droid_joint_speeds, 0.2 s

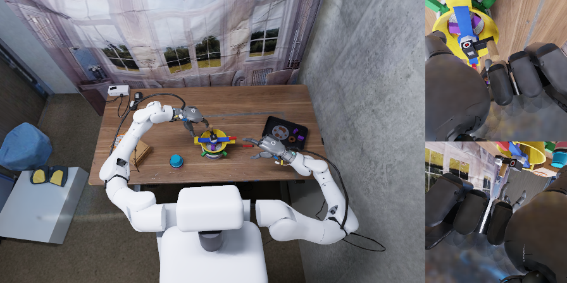R joints -92 -67 17 -100 -42 53 -33, 379 -215 248, 34 61 -71, -66 -39 -65, 92, tips -66 -117 229, -63 -232 227, -17 -148 130, 6 -146 128, 25 -145 122. L joints 10 45 42 -94 19 -39 -47, 502 48 246, 0 0 -100, 66 -75 -1, 72, tips -88 126 220, -90 212 218, -37 148 124, -17 150 123, 3 155 118. Camera -130 -5 1335, 46 -2 -89, -5 -100 -1

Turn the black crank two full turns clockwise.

[0.00, 0.00, 0.00, 0.00, 0.00, 0.00, 0.00, 0.01, 0.000, 0.000, 0.000, 0.000, 0.000, 0.000, 0.000, 0.000, 0.000, 0.000, 0.000, 0.000, 0.000, 0.000, 0.000, 0.06, 0.33, -0.15, -0.10, -0.26, -0.14, -0.04, 0.13, -0.008, -0.021, -0.003, -0.009, 0.023, -0.006, 0.000, 0.000, 0.000, 0.000, 0.000, 0.000, 0.000, 0.000, 0.000]
